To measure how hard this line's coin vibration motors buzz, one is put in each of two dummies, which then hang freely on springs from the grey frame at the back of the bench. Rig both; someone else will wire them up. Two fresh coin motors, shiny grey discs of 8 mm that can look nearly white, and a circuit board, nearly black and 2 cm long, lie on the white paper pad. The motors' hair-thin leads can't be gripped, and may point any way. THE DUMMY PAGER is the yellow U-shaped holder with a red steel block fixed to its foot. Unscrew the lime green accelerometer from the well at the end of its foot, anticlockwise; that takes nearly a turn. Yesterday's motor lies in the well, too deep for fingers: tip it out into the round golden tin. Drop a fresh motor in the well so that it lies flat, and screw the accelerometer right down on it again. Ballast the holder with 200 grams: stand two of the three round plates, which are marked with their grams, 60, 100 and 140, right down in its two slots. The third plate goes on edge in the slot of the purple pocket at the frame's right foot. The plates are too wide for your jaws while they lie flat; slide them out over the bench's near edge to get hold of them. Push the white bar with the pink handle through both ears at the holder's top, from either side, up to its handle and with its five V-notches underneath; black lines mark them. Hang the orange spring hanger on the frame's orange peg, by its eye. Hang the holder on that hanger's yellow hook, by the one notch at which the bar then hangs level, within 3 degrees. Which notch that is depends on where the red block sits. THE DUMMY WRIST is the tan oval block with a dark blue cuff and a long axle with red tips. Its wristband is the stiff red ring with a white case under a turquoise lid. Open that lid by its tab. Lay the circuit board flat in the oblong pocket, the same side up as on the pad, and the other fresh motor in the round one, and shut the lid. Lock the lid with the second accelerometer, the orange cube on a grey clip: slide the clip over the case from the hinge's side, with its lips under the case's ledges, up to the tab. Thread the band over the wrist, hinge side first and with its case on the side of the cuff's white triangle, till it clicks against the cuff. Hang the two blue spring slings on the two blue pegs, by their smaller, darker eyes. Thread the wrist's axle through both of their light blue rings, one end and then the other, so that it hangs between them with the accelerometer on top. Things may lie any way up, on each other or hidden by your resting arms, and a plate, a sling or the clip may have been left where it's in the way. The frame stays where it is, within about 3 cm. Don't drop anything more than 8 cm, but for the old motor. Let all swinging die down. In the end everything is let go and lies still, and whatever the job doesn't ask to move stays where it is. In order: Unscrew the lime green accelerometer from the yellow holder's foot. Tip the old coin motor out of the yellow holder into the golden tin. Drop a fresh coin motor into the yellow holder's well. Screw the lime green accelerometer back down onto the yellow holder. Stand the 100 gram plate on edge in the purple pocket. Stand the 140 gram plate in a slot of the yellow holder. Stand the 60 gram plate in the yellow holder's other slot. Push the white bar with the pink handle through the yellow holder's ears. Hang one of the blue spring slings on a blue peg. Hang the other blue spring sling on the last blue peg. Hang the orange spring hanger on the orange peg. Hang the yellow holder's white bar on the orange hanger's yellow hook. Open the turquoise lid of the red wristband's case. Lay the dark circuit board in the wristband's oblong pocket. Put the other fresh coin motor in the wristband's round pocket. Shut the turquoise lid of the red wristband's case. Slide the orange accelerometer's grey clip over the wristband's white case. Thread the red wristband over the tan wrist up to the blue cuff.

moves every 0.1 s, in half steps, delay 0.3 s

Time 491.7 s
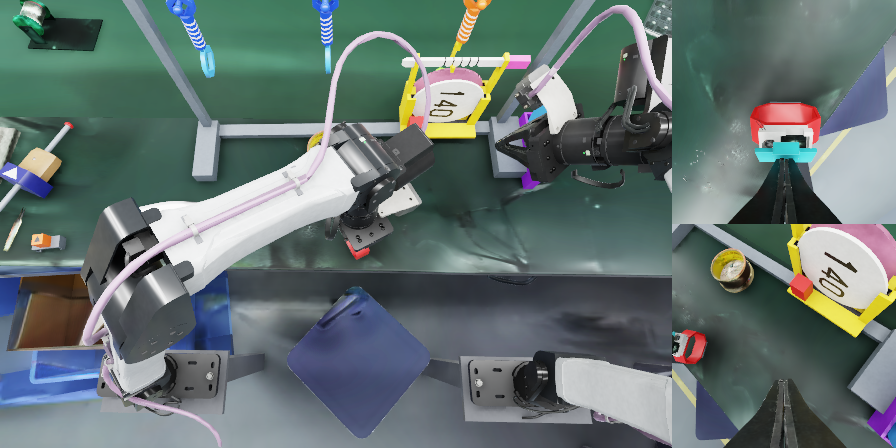C572 R561627322446575538573520565000 L509655296501600500547500412000

L498532496497502506500
L498528496497502506500
L498526496
L498524496
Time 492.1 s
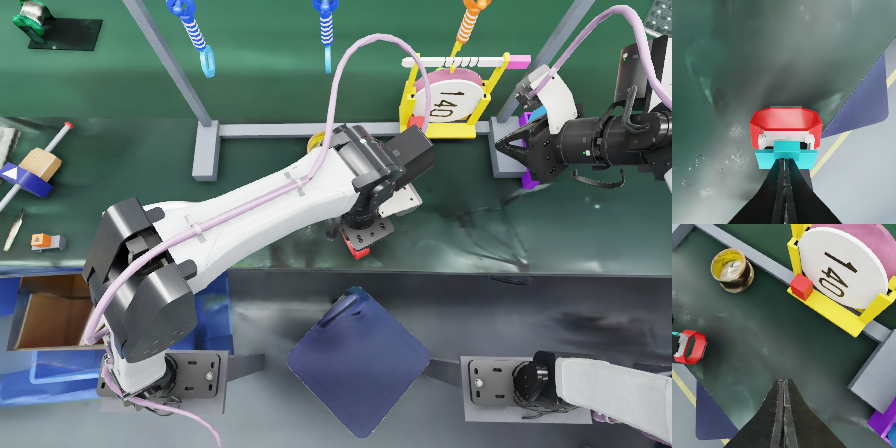C572 R561627322446575538573520565000 L509656296501600501548500412000

L498524496
L498520496
L497514497
L499504499
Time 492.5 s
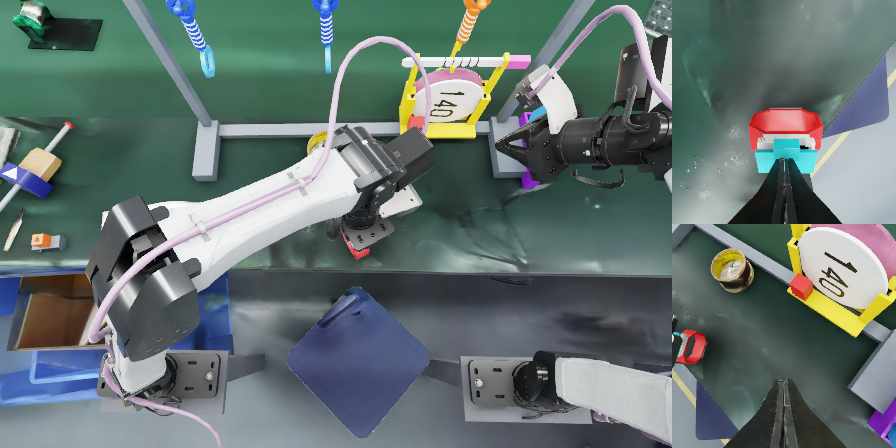C572 R561627322446575538573520565000 L509657296500600500547500412000

hold
hold
hold
L500486500
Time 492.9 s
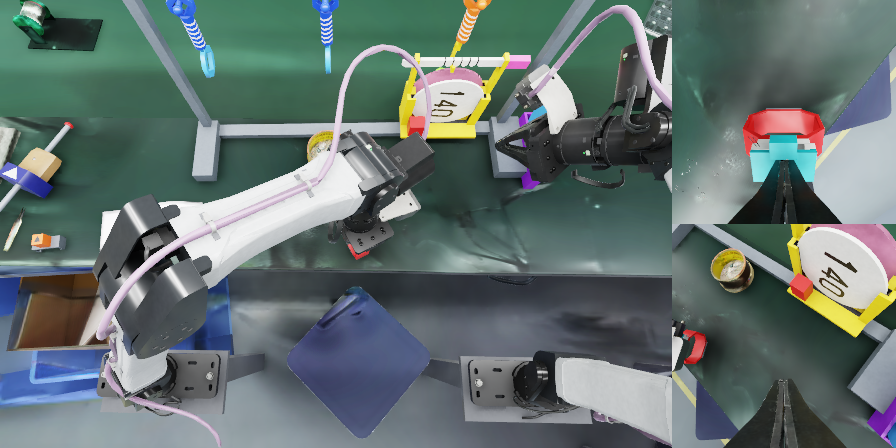C572 R561627322446575538573520565000 L509660295498600499547500412000

L500476500
L492452500503498500540
L484430499503496500540
L447424495508488497540
L410418491514480491519
L373422487519472488512
L361428498526464483500
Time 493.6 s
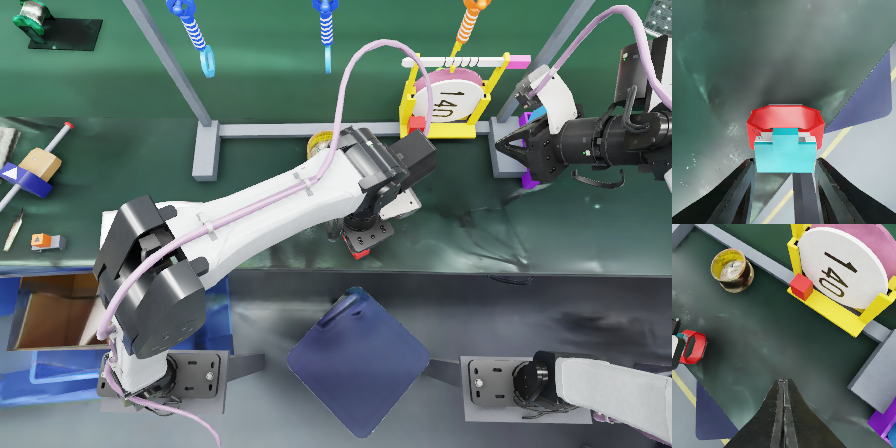C572 R561627322446575538573520565000 L508657295497600500547501412042

L359446506530460482500
L357460505530460482500
L354472505532458480500
L353478507533458482500
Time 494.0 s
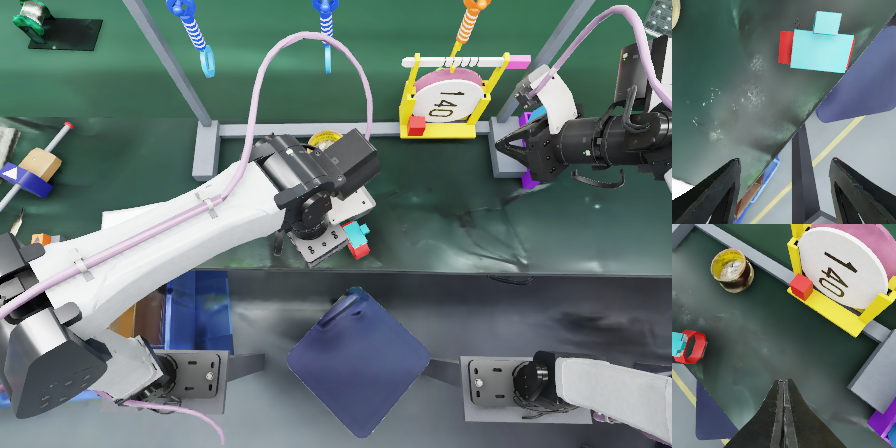C572 R561627322446575538573520565000 L488648291500600506557505418057

L352488505535460483500
L353494507535462483500
L353502504535466486500
L354506502533470487500
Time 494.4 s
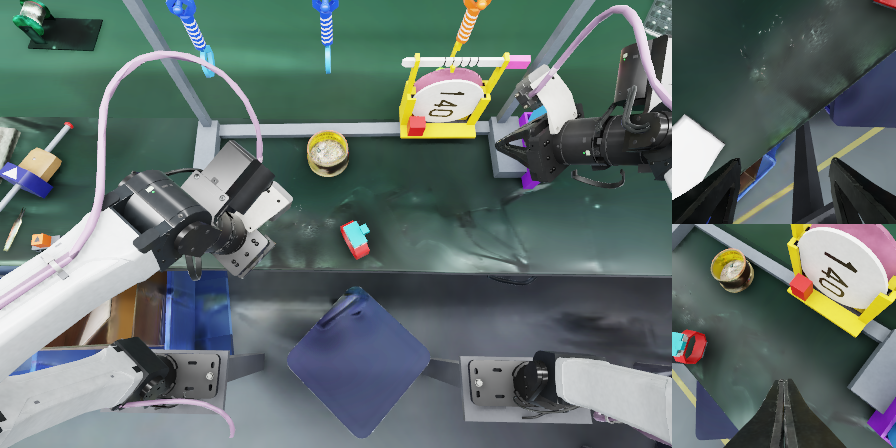C572 R561627322446575538573520565000 L461646289504598519575510435057

L361510500532476486500
L368512502531480487500
L376512503532486489500
L380510507536492490500
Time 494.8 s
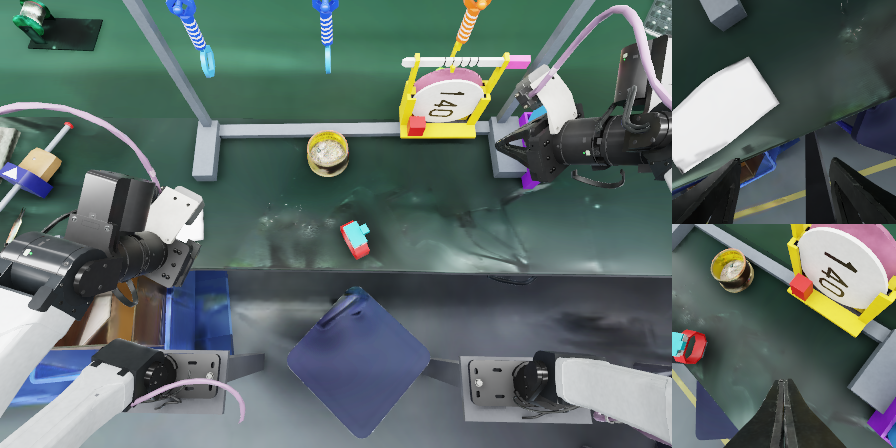C572 R561627322446575538573520565000 L433648287501594534591513461057

L379510511538494491500
L376508517539496493500
L372502521542496495500
L362498523544494499500
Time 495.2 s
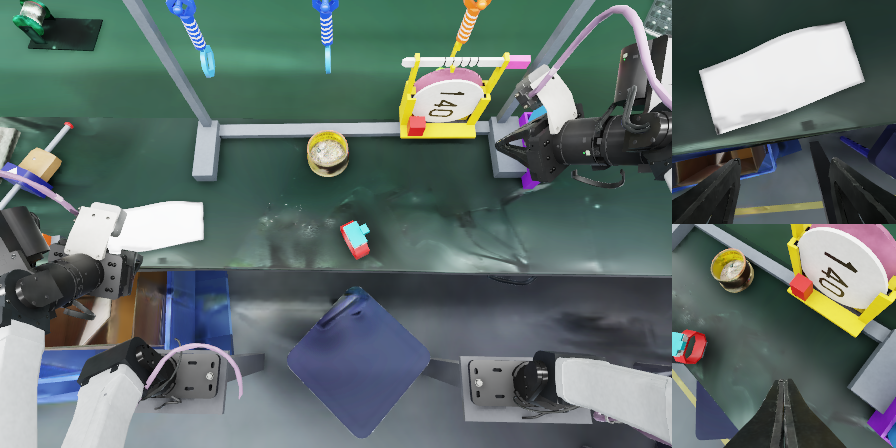C572 R561627322446575538573520565000 L408653283496590543599510487057

L354486523547490505500
L343474527547486511500
L351464532544486514500
L368468531540488512500
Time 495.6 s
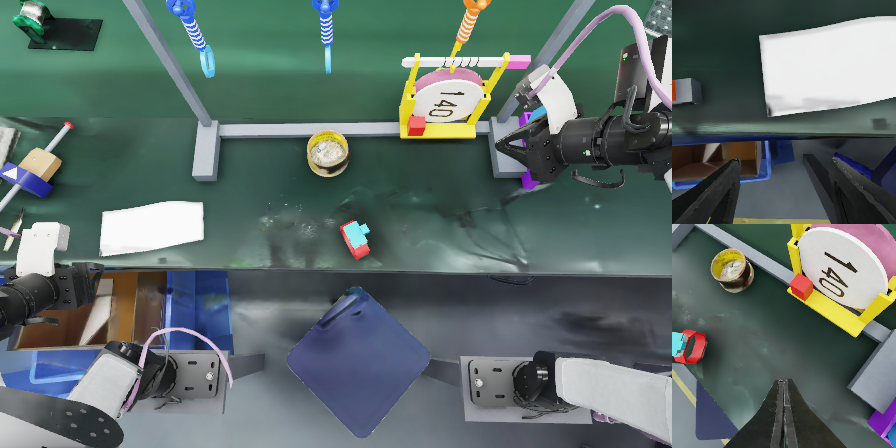C572 R561627322446575538573520565000 L387661279500587550600498503057

L414476538532494513500
L448484542525498512500
L471484541519502509500
L482486538516502506500
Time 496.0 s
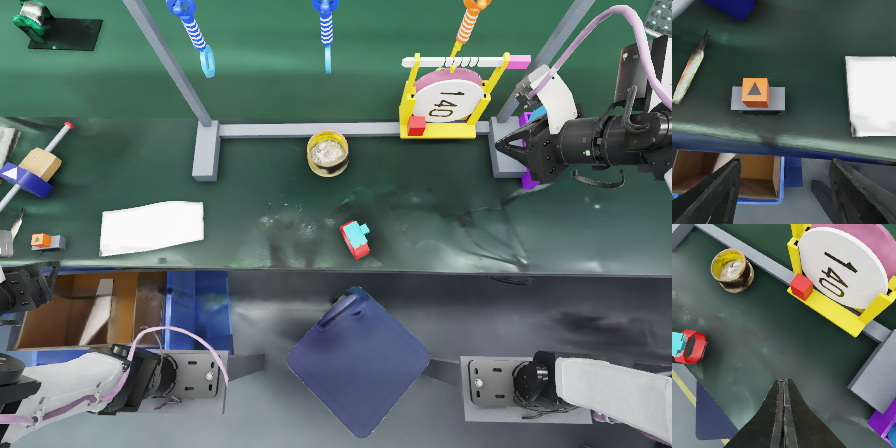C572 R561627322446575538573520565000 L367663281494579561599497514057

L488486527513502504500
L490482520513502504500
L492480515513502504500
L496482513511502502500
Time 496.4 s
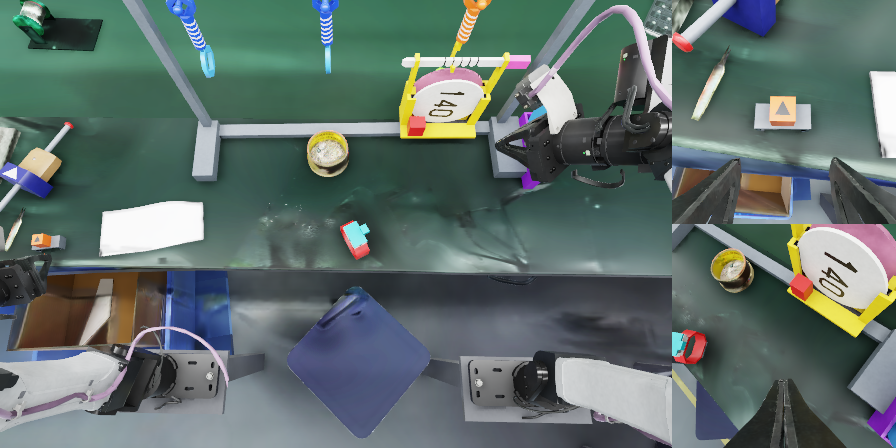C572 R561627322446575538573520565000 L362664284491576564599500515057

L496482513511502502500
L498482511510502501500
L499484510510500501500
L499486507507500501500
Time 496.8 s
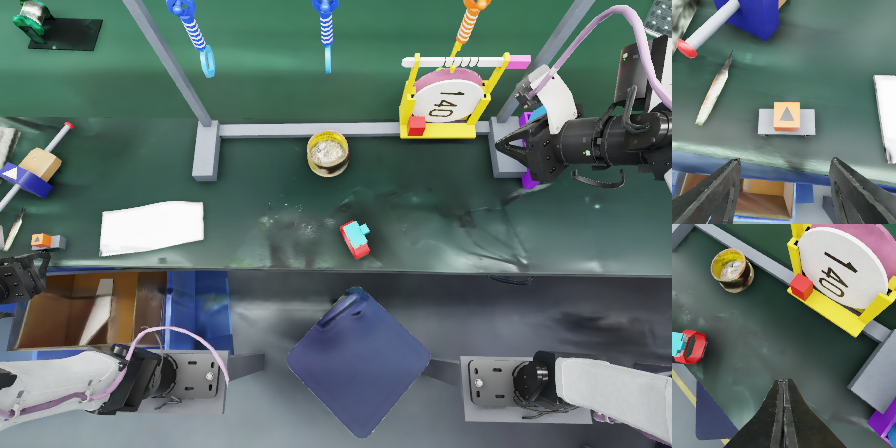C572 R561627322446575538573520565000 L361664285490576564599501515057

L496490504
L499492501
L497494500
L499496499
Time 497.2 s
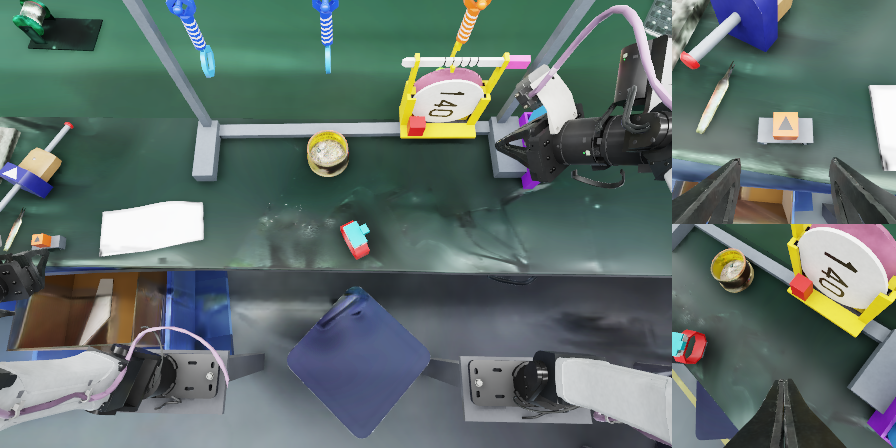C572 R561627322446575538573520565000 L362663286490573567599500514057

hold
hold
hold
hold
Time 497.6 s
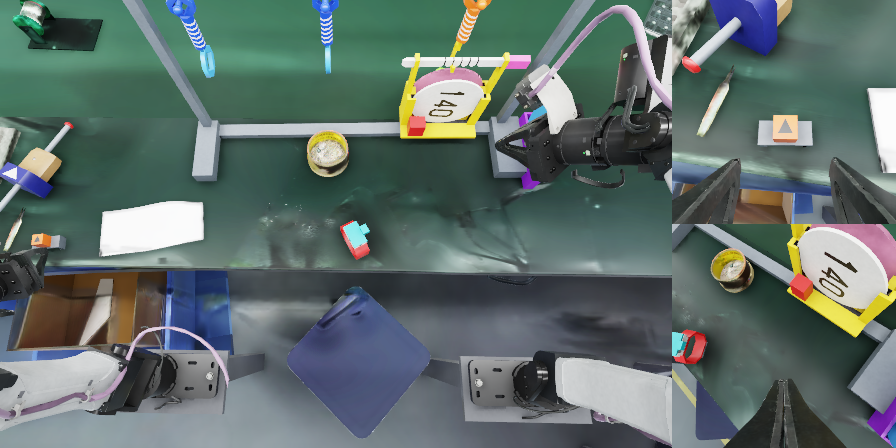C572 R561627322446575538573520565000 L361662287490573568599500514057

hold
L500502503497502500500
L500504508
L498506511493502499500
L498506514493502499500
L492514517493500499500
L491524519491498498500
L490532520491498498500
